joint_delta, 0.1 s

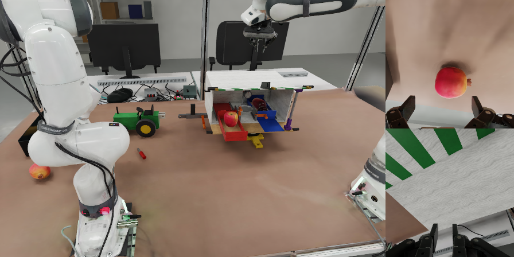R joints 30 1 17 -92 -30 99 -99, 505 -172 482, 43 -25 -87, 48 88 -1, 22. L joints 7 -1 16 -154 67 135 34, 305 797 106, -21 62 -76, -93 -37 -4, 84. Camera -546 287 723, 84 -11 -53, -13 -99 1

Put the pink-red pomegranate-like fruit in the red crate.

L503500503495502500514501
